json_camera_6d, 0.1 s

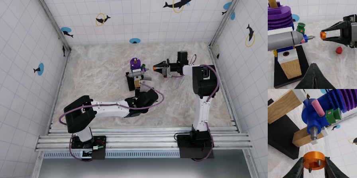R 141 -138 1026, -98 2 20, -12 -85 -51, 27. L 70 -30 893, 15 -69 71, 99 10 -12, 0. Camera 945, -4 -49 -87
{"right": {"position": [0.141, -0.138, 1.026], "rotation": [-0.158, 0.520, -0.840, -0.115, -0.854, -0.507], "gripper": 0.027}, "left": {"position": [0.070, -0.030, 0.893], "rotation": [-0.012, -0.720, -0.694, 0.988, 0.096, -0.117], "gripper": 0.000}}

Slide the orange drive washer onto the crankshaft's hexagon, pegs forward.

{"right": {"position": [0.135, -0.139, 1.023], "rotation": [-0.112, 0.559, -0.822, -0.110, -0.829, -0.548], "gripper": 0.020}, "left": {"position": [0.070, -0.030, 0.893], "rotation": [-0.012, -0.720, -0.694, 0.988, 0.096, -0.117], "gripper": 0.000}}
